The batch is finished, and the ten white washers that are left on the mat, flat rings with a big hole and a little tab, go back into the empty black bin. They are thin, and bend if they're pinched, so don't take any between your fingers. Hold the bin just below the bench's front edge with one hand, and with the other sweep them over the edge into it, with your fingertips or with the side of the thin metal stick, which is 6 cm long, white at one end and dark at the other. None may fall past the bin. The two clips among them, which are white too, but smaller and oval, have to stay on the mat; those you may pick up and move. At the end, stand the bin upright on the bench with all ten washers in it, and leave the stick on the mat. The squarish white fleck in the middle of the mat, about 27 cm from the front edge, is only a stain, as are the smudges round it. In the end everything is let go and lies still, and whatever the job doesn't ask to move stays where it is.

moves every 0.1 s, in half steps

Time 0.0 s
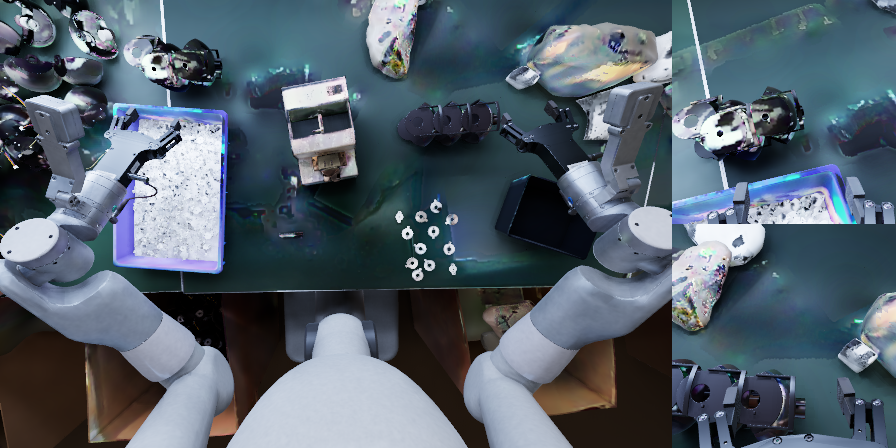C595 R579639287480559578596499526071e573632164 L416637284520557580597500476071e428634165

R508504485497494497469 L508506485498508501466
R517508467495486494469 L519510470498516501466
R538518436491474487478 L532524439495530504475
R551528412487464482494 L542534420492540506493
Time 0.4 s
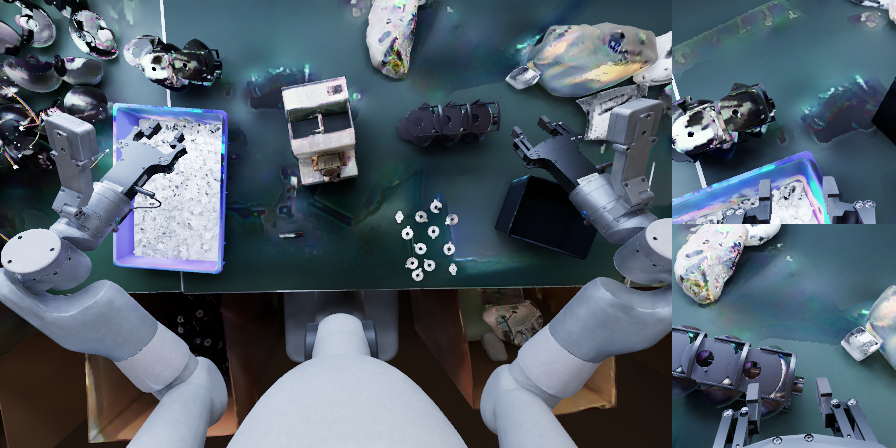C595 R582641278471563573591495540041e582628158 L422639276532558575592501460037e424632159

R567536393483460477500 L544542407491546508500e433466418
R569538386482458476500 L549542403491548508500e427456420
R570540385481456474500e593406424 L549546397491548511500
R569540383482456476500e586398432 L553544399489550509500
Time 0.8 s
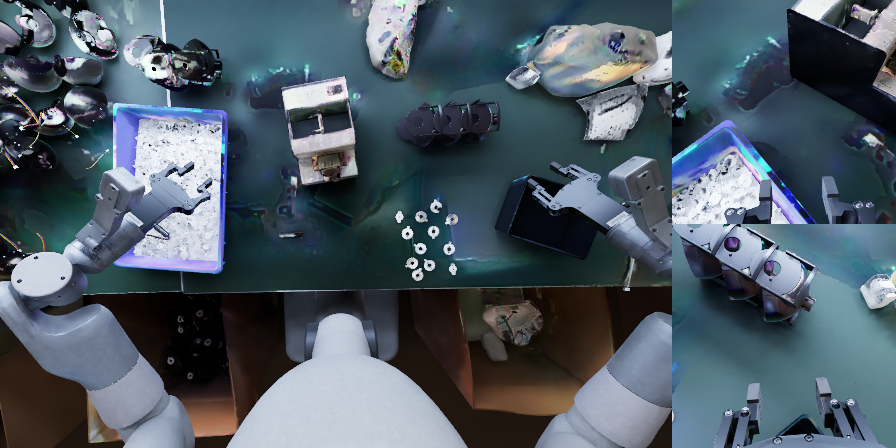C595 R594647257462574555572487568041e598615145 L432646258552563558572503431037e412625145

R572542381479456473500 L555542401491550508500e439446450
R566540380479456476500 L553540402491548508500e434440456
R564534387482458479500e548406461 L551544399489548509500
R561534393480460480500e547394465 L552538401491548508500
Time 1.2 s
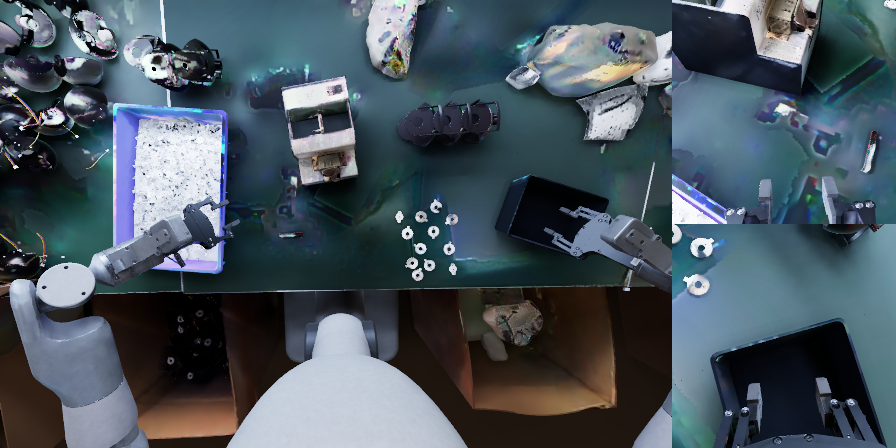C595 R606653235460585534545486588041e608598136 L443653239565568534544503410037e402616139

R548528417483470483500 L538528428493536504500e451452489
R529518444489482491500 L525522450494524502500e448450497
R517510467495490494500e515456493 L511518464495516504500
R513508478496492495500e517450496 L511512472497510503500
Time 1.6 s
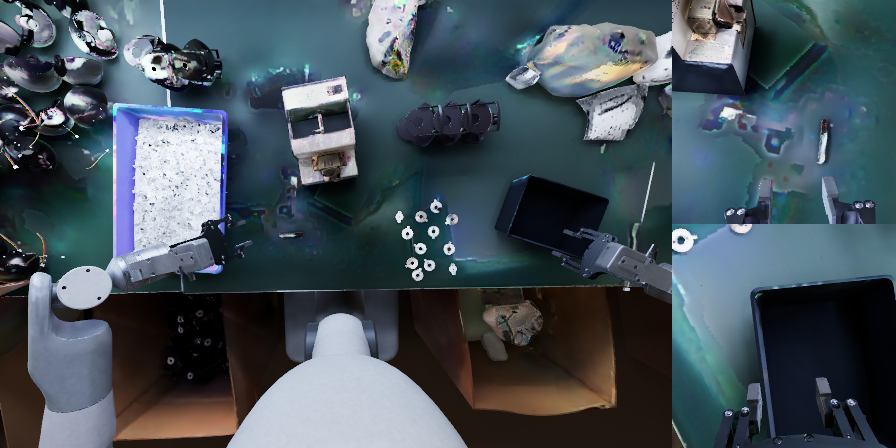C595 R612656225463590524533488594041e612588133 L448656230568570522529501404037e395609138

R507506484496494498500 L507506486e479478503
R503504492 L503504492e480480501
L499506493
L500504494
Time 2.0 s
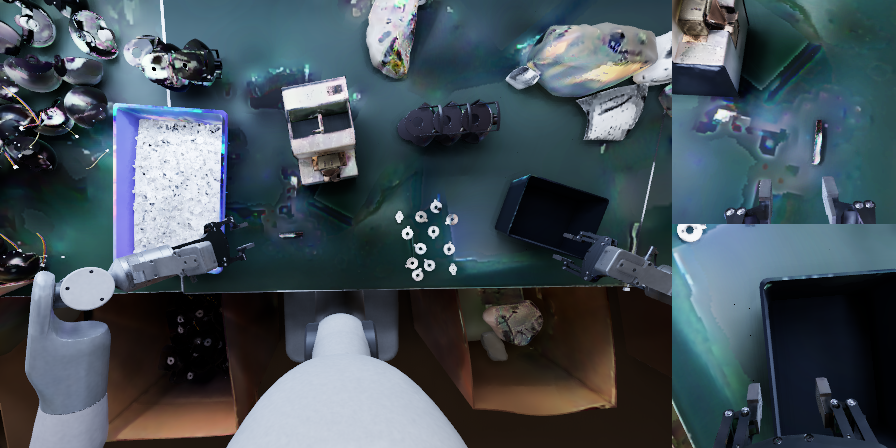C595 R613657224463590522531490594041e613584133 L449656229568570521528501404037e392607138

L500504494
L500504494
hold
hold
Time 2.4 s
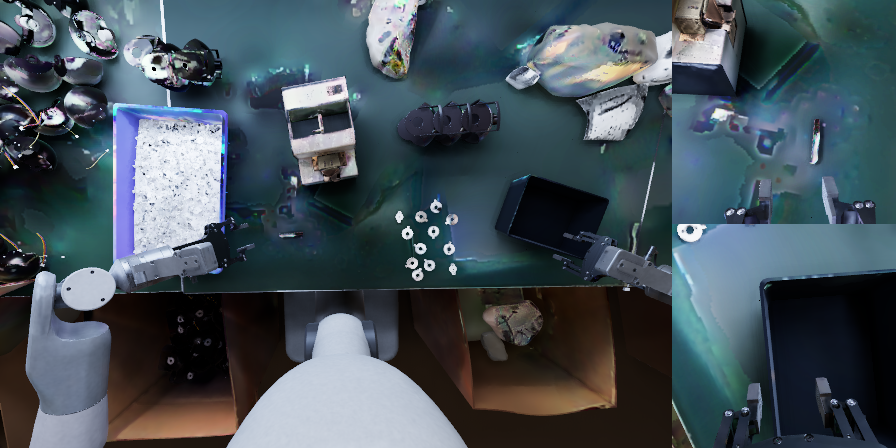C595 R613657224463590522531490594041e613584133 L449657229568571520528501404037e392606138

hold
R500506500 L514504501498502501500
R500512500 L531506502498506501500
R499520498e512470505 L567508514501512502500e475498550
R497522500e518460508 L593514520503514503500e476508573
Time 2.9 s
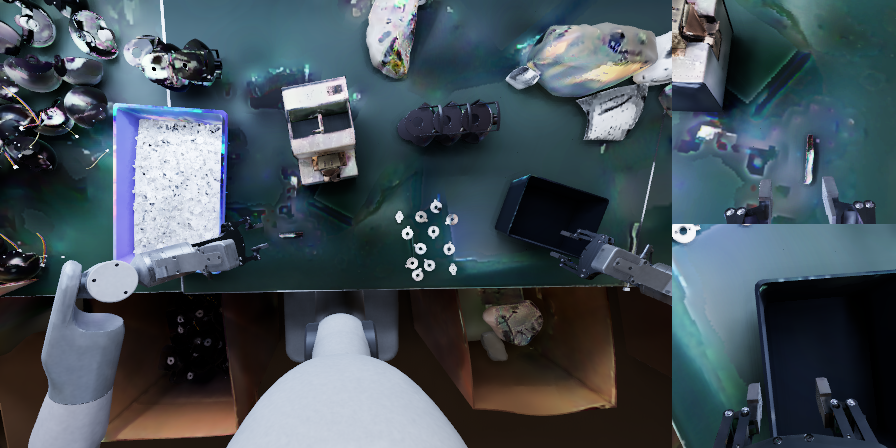C595 R612659224462590524532488594041e614582134 L458660229568572516523499403037e391608144

R499528490 L615518518503520503500
R499530493 L627518523503520503500
R499528496499498498500e510478512 L631516527504520502500
R499526498e513478515 L634514528504520502500e550556605
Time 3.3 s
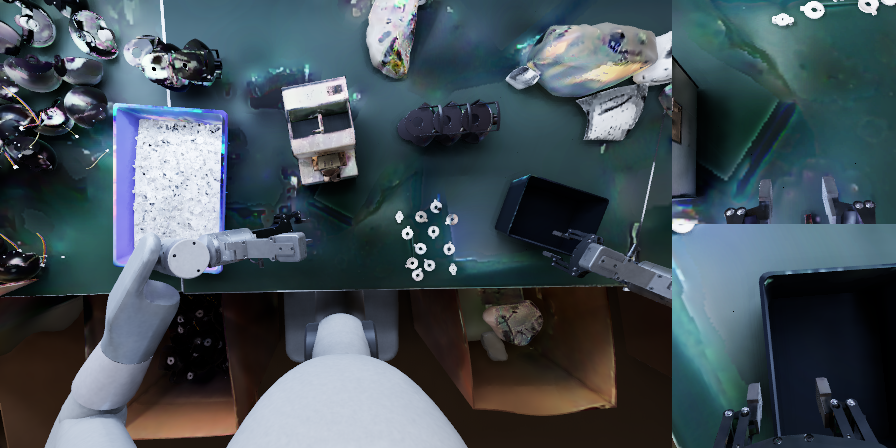C595 R612665224463590523531489594041e616578136 L483666231567574506510499401037e396617161

R498528494 L634514525501520502500e558550608
R498528494 L631516527504520502500
R499526498 L633516526504520502500
R498524501500498500500 L634516525501520502500
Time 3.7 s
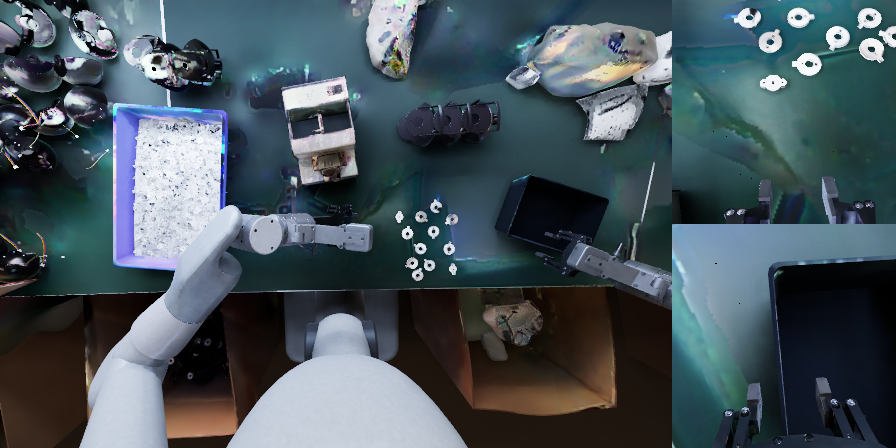C595 R612670223463590522530490595041e618577138 L508672234566575497496500400037e410626179

R498524501 L624514523501520502500
R498524501 L612512523503518503500e578502588
R500520500 L574506519503512503500e549492566
R498516501 L541498517504506502500
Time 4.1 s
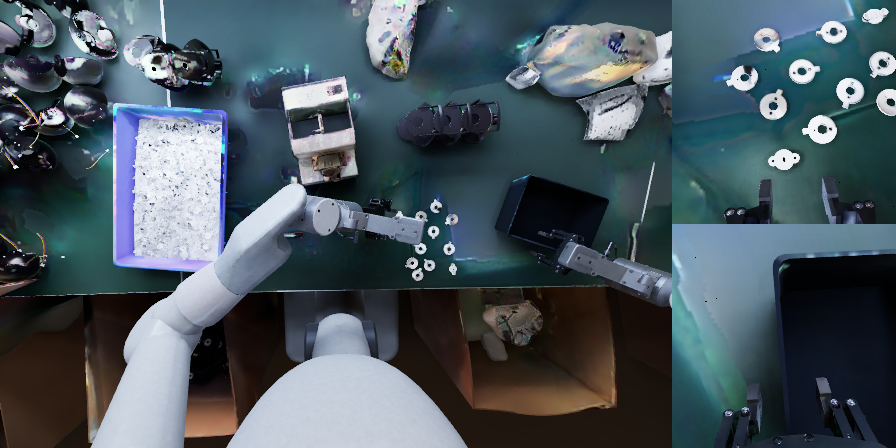C595 R611675223462590521530490595041e619577140 L527675236564576490486499401037e423628193

R498510501 L523498512
R498508501 L522496510502502499500
R501504502 L513496512e505492522
L506492510e500492518
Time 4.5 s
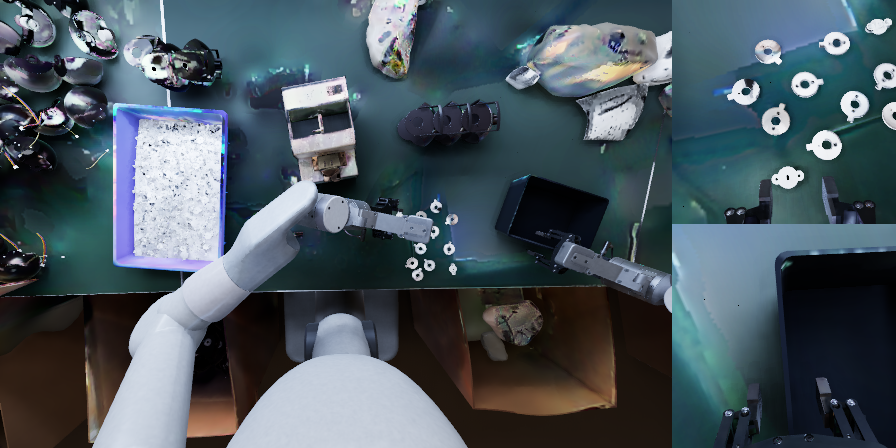C595 R611676222462590521530490595041e619577140 L530676236564576489485499401037e426627195

L499494511
L499494511
L499494511
L499494511
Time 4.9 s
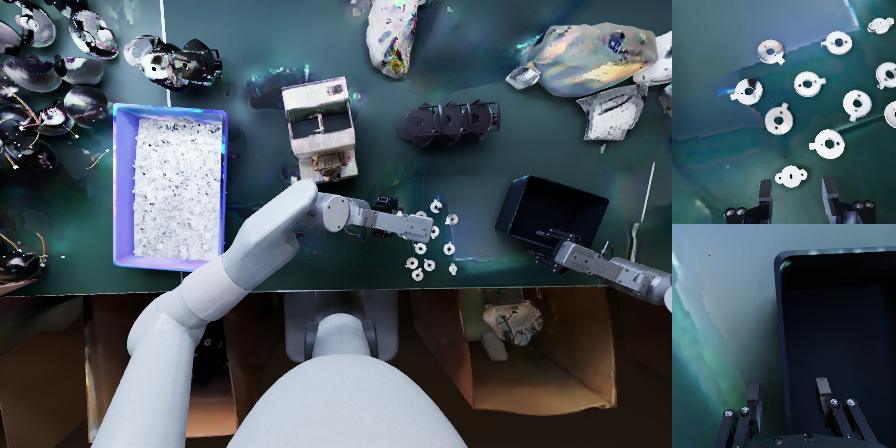C595 R611676223463590521530490595041e619577140 L530675237564576490485500401037e425627195

L500496506
L500498503
hold
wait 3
R500500500500498500460 L510512499
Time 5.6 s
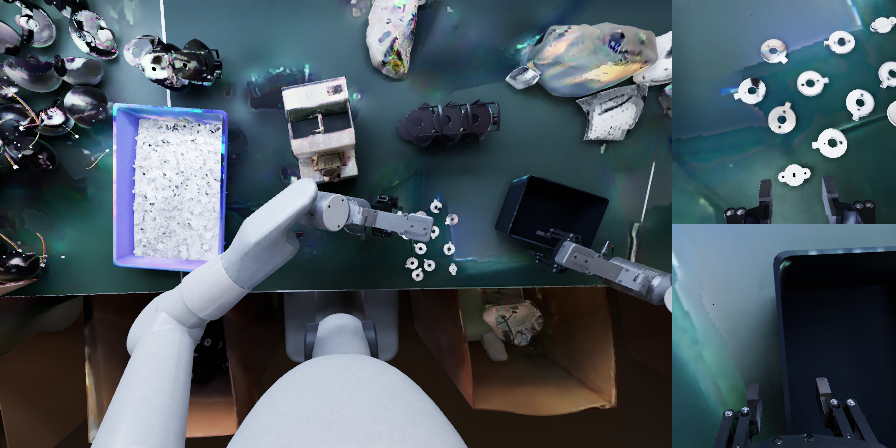C595 R611676223463590521529490595034e619577140 L530675238564576490485500401037e426627196

R500500500500498500460 L517524499
R500500500500500500472 L520524493
R500500500500500500491 L519522492
L512514490
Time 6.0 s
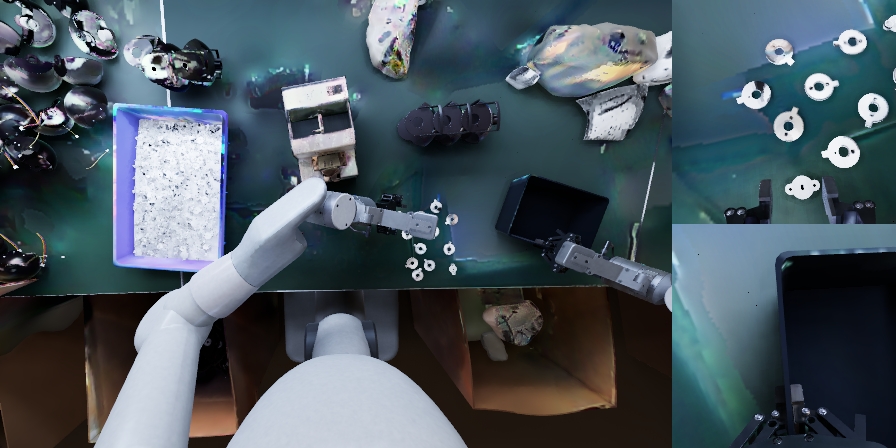C595 R611676223462590521529490595003e619577140 L533679238564577491485501401037e428627196

L507508489
L502506490
L502506490
L502506490
L502506490
L503504492
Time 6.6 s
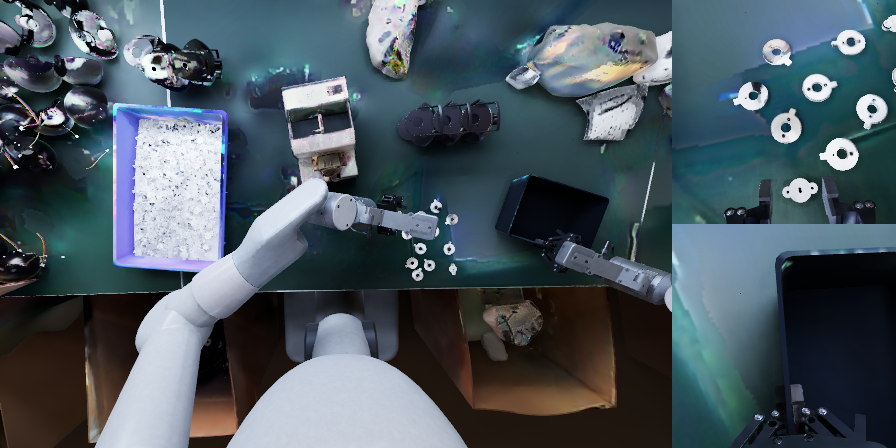C595 R611676223462590521529490595003e619577140 L533680238564576491485501401037e429628196

L503502495
hold
hold
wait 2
L502504499
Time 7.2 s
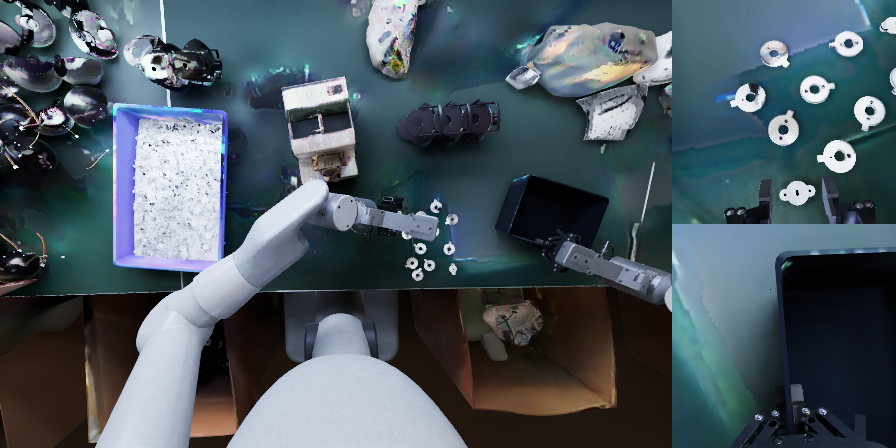C595 R611676223462590521529490595003e619577140 L534680237564576490485500401037e429628196

L504510499
L502508499
L503508497
L504510499
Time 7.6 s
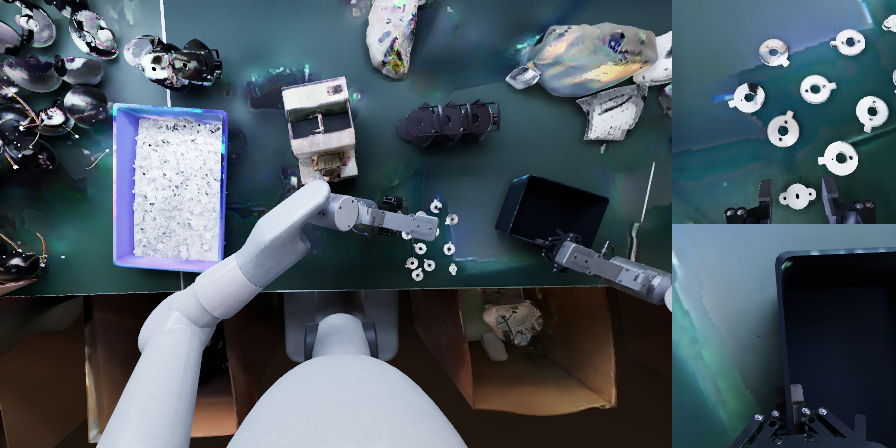C595 R611676223462590521529490595003e619577140 L534682237564576490485500401037e430628195

L504508499
L500508500
L500510500
L499512498
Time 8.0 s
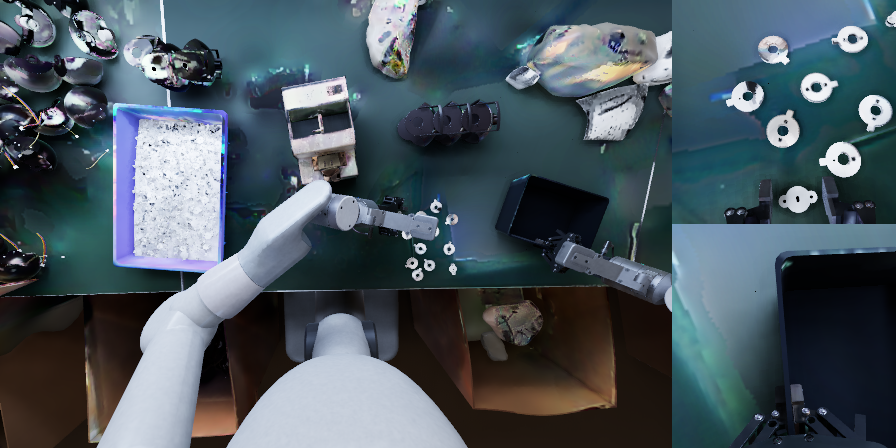C595 R611676223462590521529490595003e619577140 L535683237564576490485500401037e430628195

L500512500
L500512500
L500514500
L500500500
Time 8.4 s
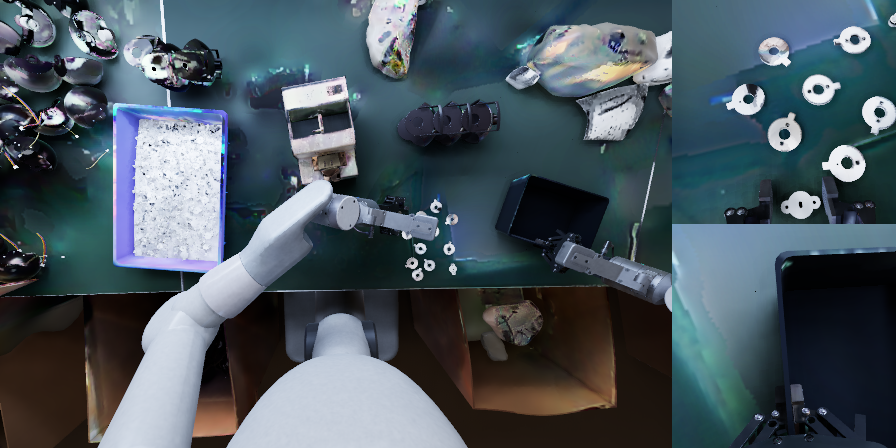C595 R611676223462590521529490595003e619577140 L536684237565576491484501401037e431628195

L500500500500500500500
L500500500
hold
hold
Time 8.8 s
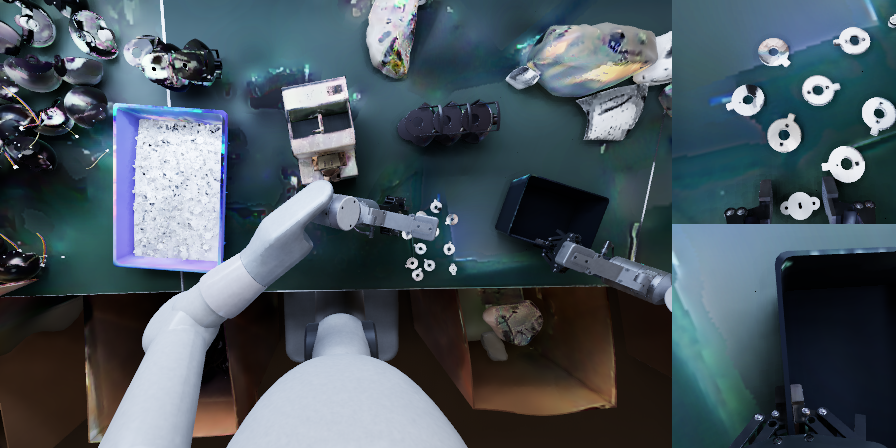C595 R611676223462590521529490595003e618577140 L536684237565576491484501401037e431628195

R498476488 L498500501500500500464
R496452480 L498500501500500500464
R489466435500492500498 L498500501500500500475
R484492392500486500498 L498500501500500500475
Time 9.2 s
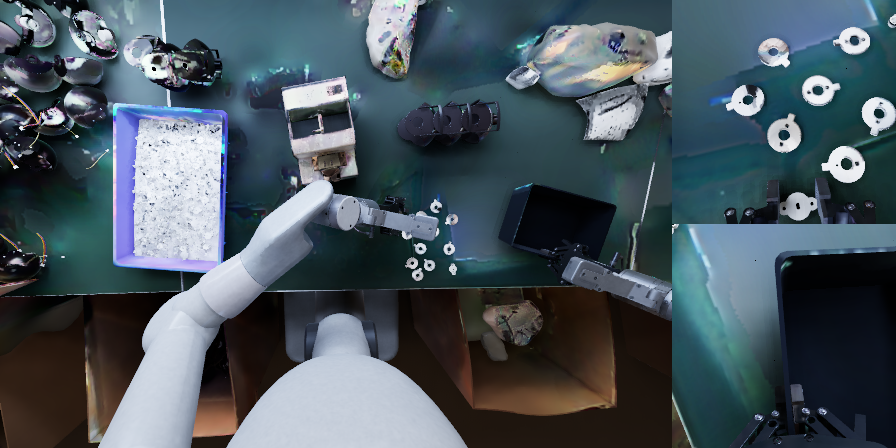C595 R610670215462590520524489596003e614576132 L536684237565576491484501401027e431628195

R481504367498486501498 L498492501500500500475
R479500365498488501498e426496408 L498486501
R479500365498488501498e420498413 L497476500
R480500372500488500498 L494472502
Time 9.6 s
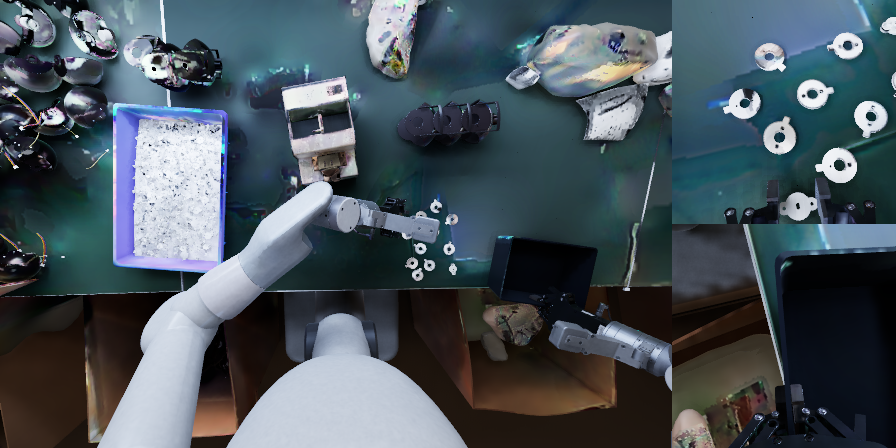C595 R606670188460590515513489599003e601574115 L536682236565576490484501401027e430628195

R480500372500488500498 L483476499
R478498369498488501498 L472482495
R479498368498488501498e412488446 L461492488
R478500369500486500498e410494453 L458500481498498501490
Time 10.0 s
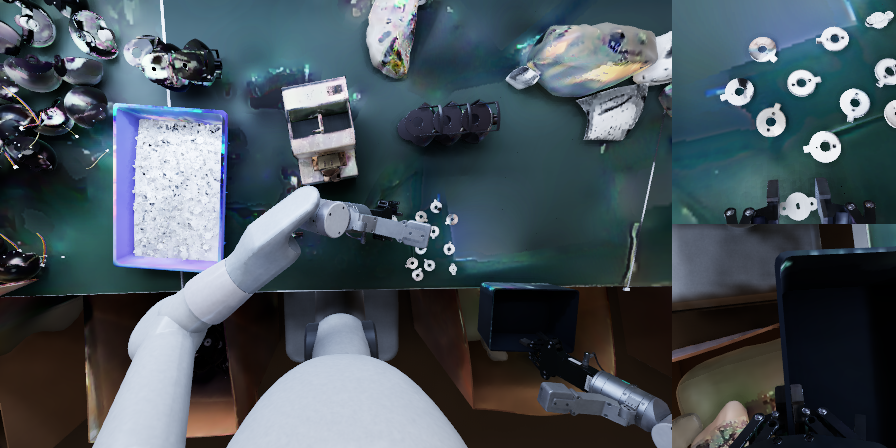C595 R602670162458590510500489599003e586571104 L530679234565576491484502401026e424628193

R449524407500494500498 L455502478
R423546437500498500498 L458500478
R397560478 L458500478498500501490
R391568498 L459498480
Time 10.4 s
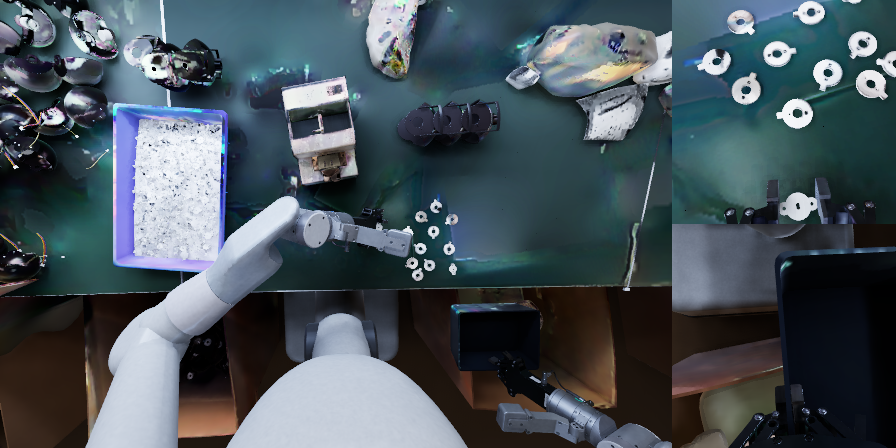C595 R587680149459591507496491600003e568576099 L521679230564576491485501401026e417627188

R388570511 L464500483
R388570511e438530501 L466500485498500501490
R387570512e453516501 L474506488
R388568501 L482510492
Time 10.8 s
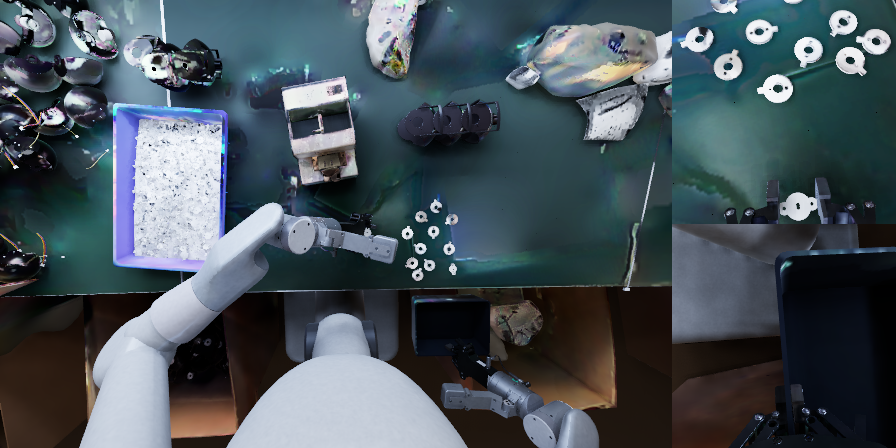C595 R566695150459591508496490599003e555583099 L516680227563577490484500401026e412626185

R396560510 L490512495
R402554521e484516506 L496512498
R430530538e520508502 L498512501
R457508542 L498512501
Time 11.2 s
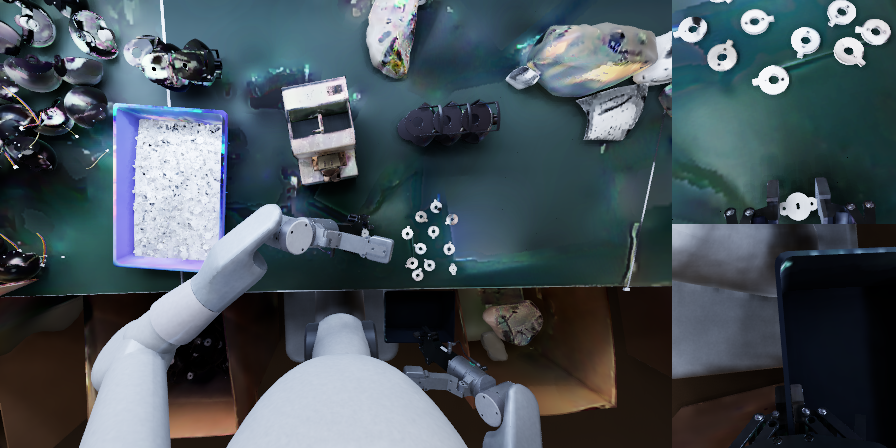C595 R549704154458590508498490599003e552586100 L515682227563577490485500401026e412626184

R476498546 L500512500
R478496548e541510505 L502510499
R488496529e543500501 L503506497
R497496508
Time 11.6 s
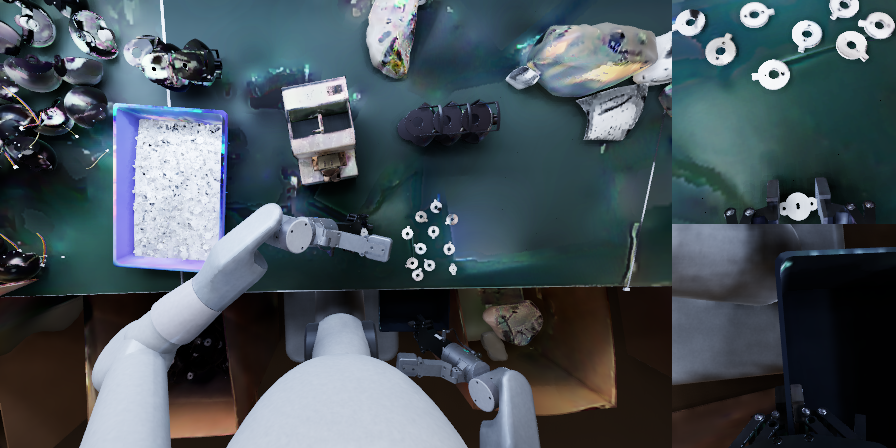C595 R546704161458590509498489599003e556588100 L514684227563577490485500401026e412626184

hold
hold
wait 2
L500498500500500500514
L500498500500500500513
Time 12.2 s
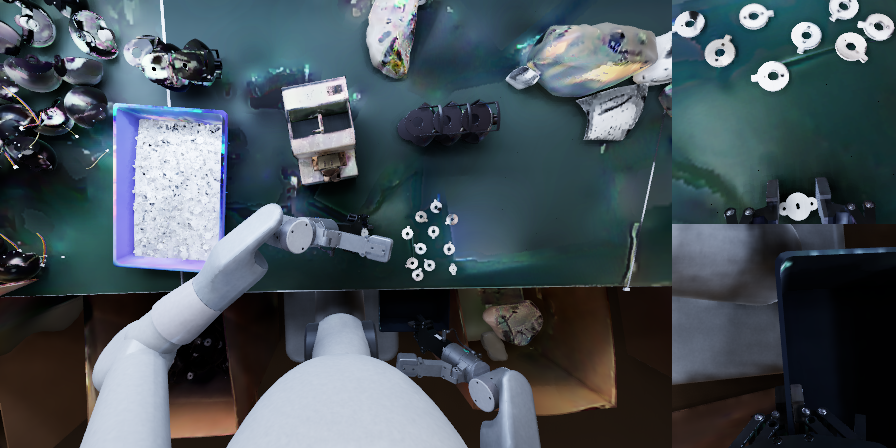C595 R546703161458590509498489599003e557588100 L515684227563577490485500401031e412626184

L500498500500500500511
L500496500
L510476497
L520458493
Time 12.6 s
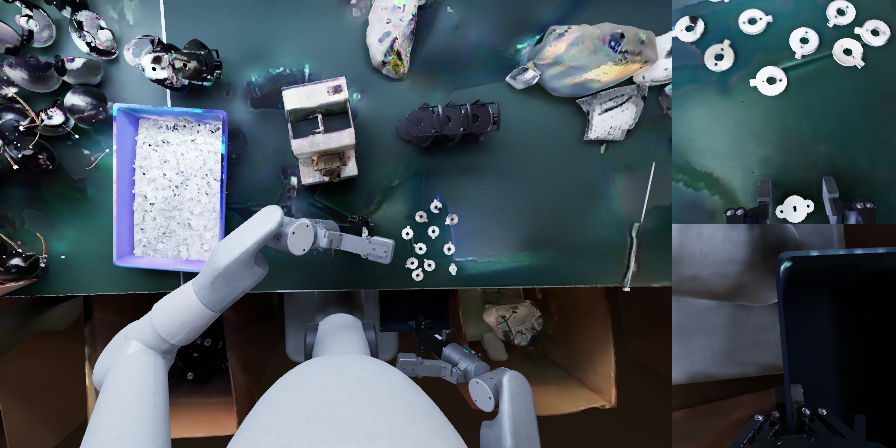C595 R546703161458590509498489599003e557588100 L516682226563577490485499401038e413627184

L563468478
L596488468
L617494458
L615498457
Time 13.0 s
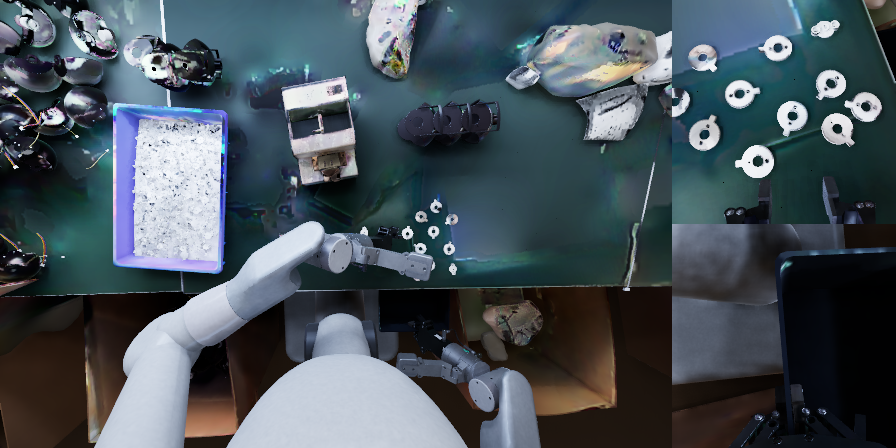C595 R546703161458590509498489599003e557588100 L534679219563577491485500401038e425630185

L614500452
L615502449
L612502449
L607500450
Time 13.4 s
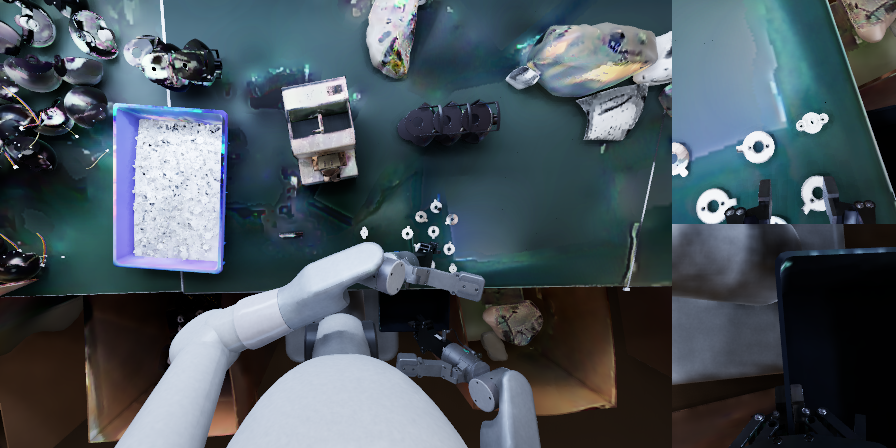C595 R546703161458590509498489599003e557588100 L557680210564577491485500401038e442633185

L581502462
L558500472
L532502486
L522500489
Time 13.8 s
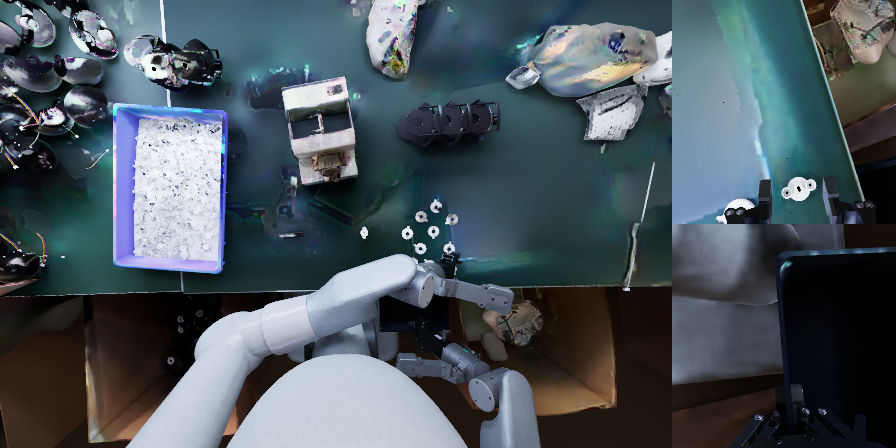C595 R546703161458590509498489599003e557588100 L567680205564576490484500401038e452633183

L509502495
L503502497
Le498498510
Le498498510
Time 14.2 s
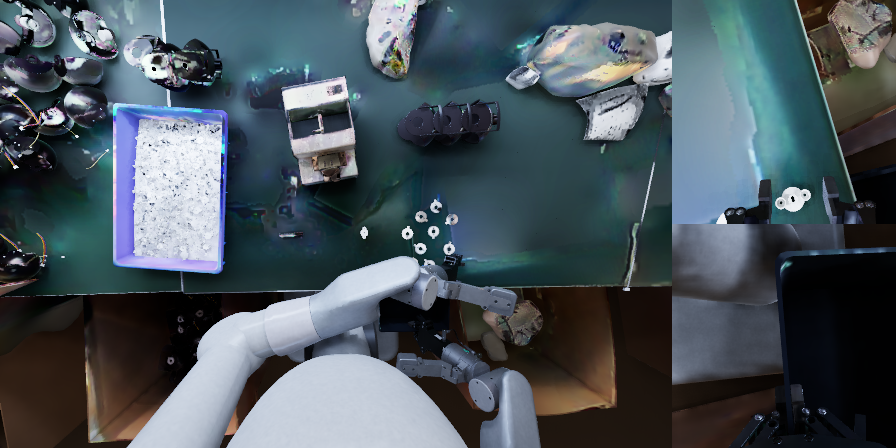C595 R546703161458590509498489599003e557588100 L569680203564576489484499401038e453633183

L497500505
L496500511
L498500507
L498500507
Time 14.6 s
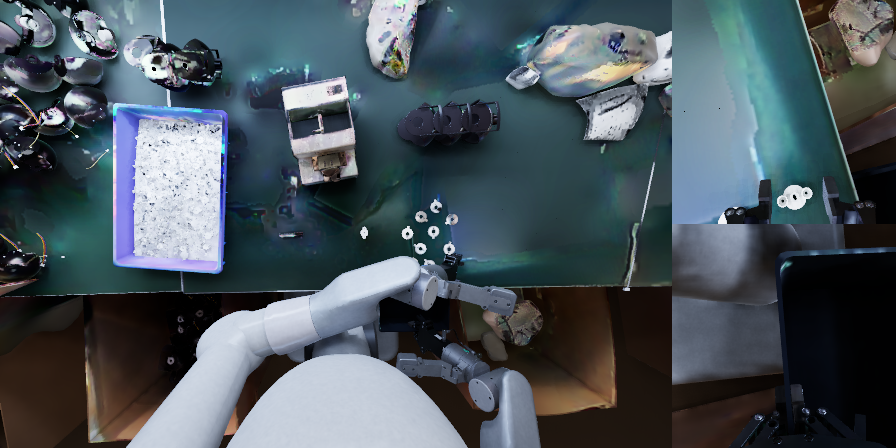C595 R546703161458590509498489599003e557588100 L568680204564576490484500401038e452633184

hold
hold
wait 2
L501510502
L501520502
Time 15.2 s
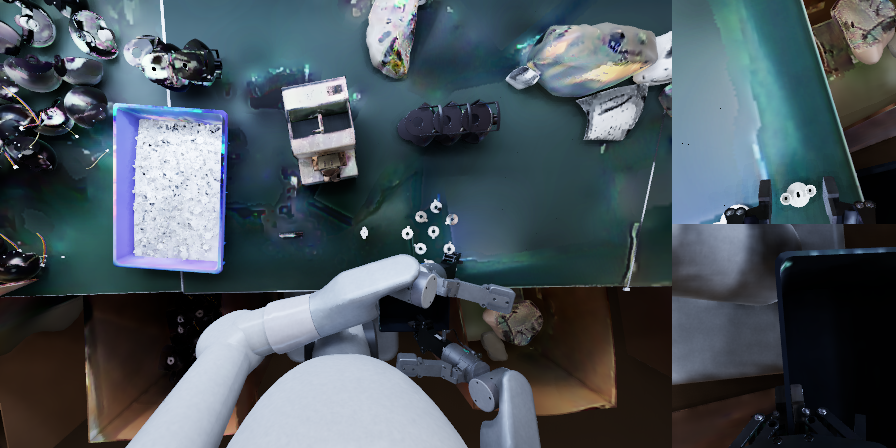C595 R546703161458590509498489599003e557588100 L568682205563577490485500401038e452633184

L503518500
L505512496
L506506495
L505504493e498498510
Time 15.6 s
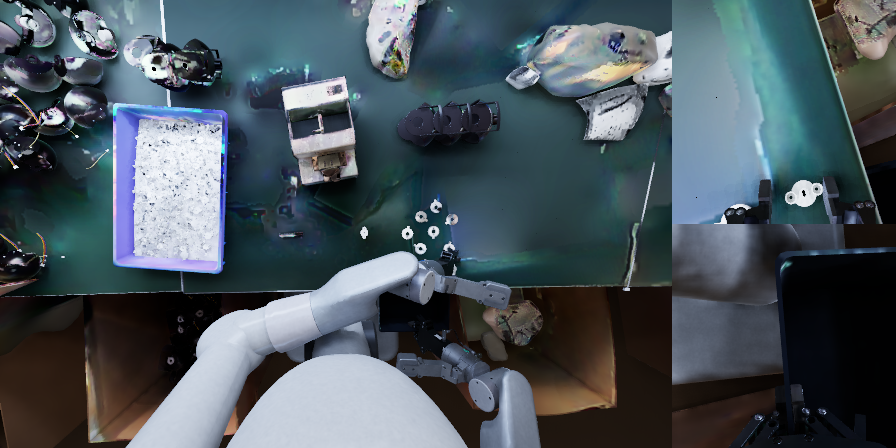C595 R546703161458590509498489599003e557588100 L568684205563577490485500401038e453633184

L505500493e498498510
hold
hold
hold
hold
